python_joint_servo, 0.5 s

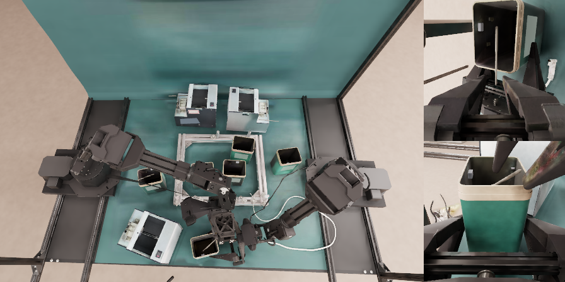R joints 37 37 31 26 -64 -9, -254 2 70, -24 97 -10, 97 24 0, 63. L joints -14 34 -24 -32 78 159, -231 -19 146, -53 7 -85, 83 25 -50, 18. Camera -315 4 979, 45 1 -89, 4 -100 1
right.servo_j([0.653, 0.646, 0.546, 0.457, -1.125, -0.160])
right.gripper.move(0.063)
left.servo_j([-0.249, 0.599, -0.427, -0.556, 1.359, 2.767])
left.gripper.move(0.018)

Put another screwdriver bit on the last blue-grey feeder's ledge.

right.gripper.move(0.052)
left.servo_j([-0.249, 0.607, -0.424, -0.556, 1.358, 2.761])
